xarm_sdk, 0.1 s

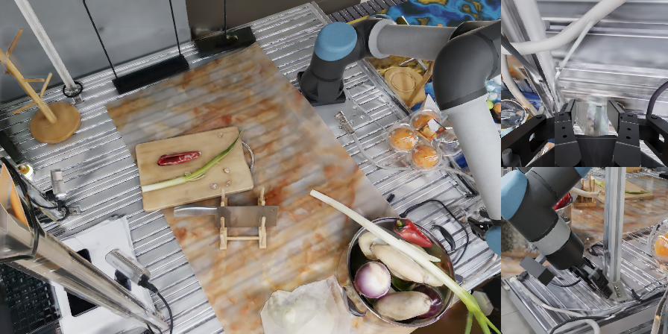R 550 344 26, -60 -7 -80, 29 -95 -14, 39. Camera 787 -430 1036, -45 11 -89, 17 98 4
arm.set_servo_cartesian([549.6, 343.6, 25.6, -170.2, 36.0, 22.9])
arm.set_gripper_position(393)

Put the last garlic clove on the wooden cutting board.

arm.set_servo_cartesian([550.9, 340.7, 25.6, -170.2, 36.0, 20.7])
arm.set_gripper_position(394)
